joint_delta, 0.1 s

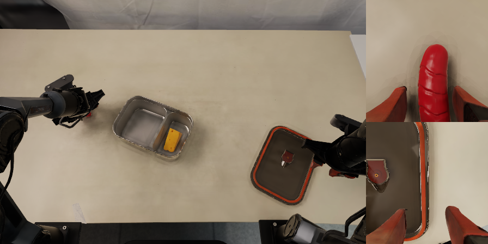R joints -30 81 -38 0 53 -2, 170 -399 97, -1 0 -100, -49 -87 0, 42. L joints -11 115 -53 62 27 -107, 394 293 21, 41 33 -85, 63 -78 0, 45. Camera -16 -34 738, 45 0 -90, -1 -100 0

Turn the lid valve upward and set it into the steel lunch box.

R499506505500488496500 L500500500500501500501
